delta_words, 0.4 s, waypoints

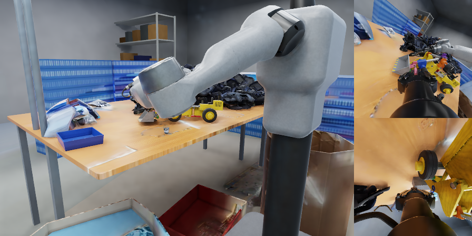R -160 241 1236, -71 58 -40, 34 -21 -91, 0. L -96 208 1093, 7 40 91, 84 -52 16, 11. Camera 295, 0 23 97, 100 0 0

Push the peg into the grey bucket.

R near 20 tipnear 2 ccw 2 L left 5 up 4 near 3 tipaway 1 ccw 1 tipleft 1 close 11
